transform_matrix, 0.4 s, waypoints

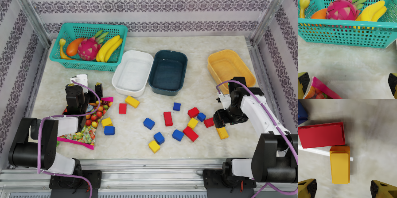R 214 -313 78, 5 -1 -100, 24 -97 3, 60. L 386 290 108, 93 5 -36, 4 -100 -4, 93. Camera -167 2 953, 49 1 -87, 0 -100 -1
right matrix: 0.970 0.239 0.050 0.214 0.240 -0.971 -0.014 -0.313 0.045 0.026 -0.999 0.078; gripper: 0.060
left matrix: 0.366 0.037 0.930 0.386 -0.021 -0.999 0.048 0.290 0.930 -0.037 -0.365 0.108; gripper: 0.093

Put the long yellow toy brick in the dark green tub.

right matrix: 0.968 0.249 -0.009 0.200 0.249 -0.969 -0.005 -0.312 -0.010 0.003 -1.000 0.074; gripper: 0.059
